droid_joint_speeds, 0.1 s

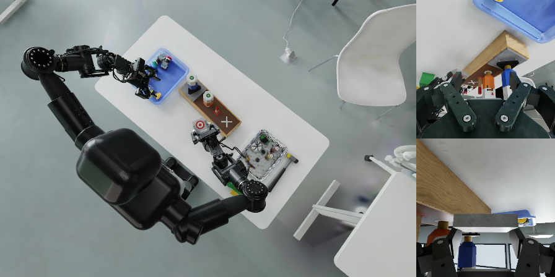R joints 67 -24 -19 93 -104 -5 -9, 339 11 100, 33 74 -59, -91 41 0, 62. L joints -117 71 57 -106 101 -8 -29, 324 260 207, 30 -50 -81, 86 51 0, 78. Camera 143 -203 1316, 14 11 -98, 65 -76 0

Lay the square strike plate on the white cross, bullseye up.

[0.08, -0.20, 0.10, 0.00, 0.25, 0.11, -0.01, 0.76, 0.00, 0.00, 0.00, 0.00, 0.00, 0.00, 0.00, 0.10]
